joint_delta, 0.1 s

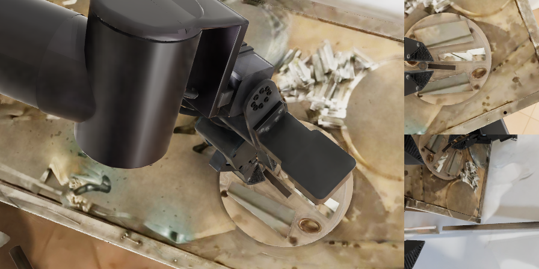R joints 59 -8 -45 -159 -26 43 33, 262 -326 162, 77 23 -60, 28 -96 -1, 103. L joints -80 10 -99 -99 22 61 -51, 365 -93 48, -6 -15 -99, -91 41 0, 13. Camera 222 -151 707, 23 21 -95, 35 -93 -12

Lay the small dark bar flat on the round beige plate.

L518497503509484497494487
